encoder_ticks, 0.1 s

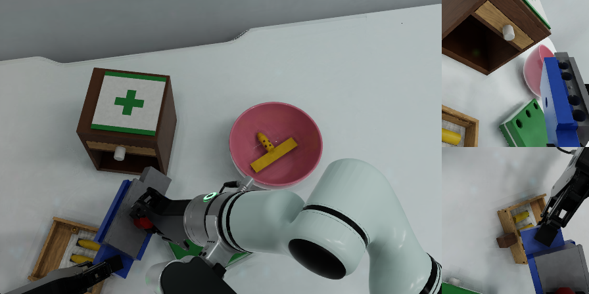R joints 21 129 -117 -105 20 75 -89, 320 56 154, 36 51 -78, 59 52 62, 22. L joints 4 -105 97 67 76 67 -131, 279 116 121, 34 -83 -44, -32 -54 77, 19. Camera 96 1 806, 42 -8 -90, -18 -98 0
2282,3517,716,854,2276,2903,1033,22,2091,848,3147,2815,2915,2815,557,19

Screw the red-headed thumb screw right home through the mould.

2307,3518,732,867,2288,2922,1325,0,2091,848,3147,2815,2915,2815,557,0
